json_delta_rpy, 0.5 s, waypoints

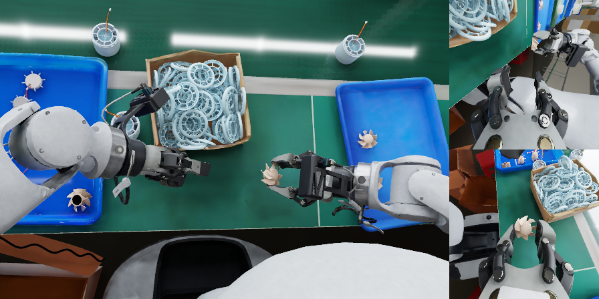R 249 -57 122, 17 84 -52, 98 -18 3, 41. L 253 101 174, -8 -83 -55, -5 -55 84, 46. Camera 152 181 863, 19 -19 -96, -3 -98 19

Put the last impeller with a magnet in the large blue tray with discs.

{"right": {"position": {"x": 5.0, "y": 28.1, "z": 40.0}, "rotation": {"roll": 21.3, "pitch": -2.4, "yaw": -3.4}, "grip": 0.00}, "left": {"position": {"x": 0.0, "y": 0.1, "z": 0.1}, "rotation": {"roll": -0.1, "pitch": 0.0, "yaw": 0.0}}}
